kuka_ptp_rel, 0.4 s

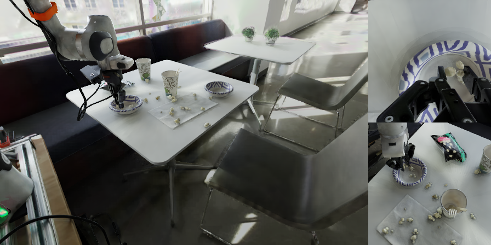R joints 4 19 22 -140 -17 156 40, 427 227 39, 0 0 -100, 1 100 0, 31. Camera 189 -521 463, 51 63 -59, 77 -63 -1

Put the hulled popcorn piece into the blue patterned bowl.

PTP_REL {A1 0.00, A2 0.00, A3 0.00, A4 0.00, A5 -0.21, A6 0.03, A7 0.35}
GRIP(43.2)
